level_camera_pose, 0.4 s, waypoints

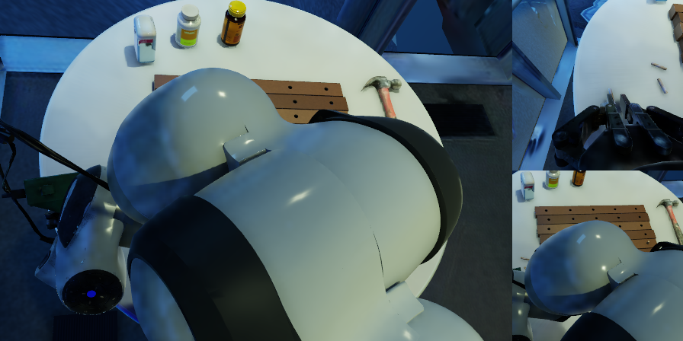R -138 832 381, -20 71 68, 96 0 28, 17. Camera 850, 19 85 49, 98 -21 0
R465708345480571568596500528017

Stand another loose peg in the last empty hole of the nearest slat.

R465709346480571568596500528018
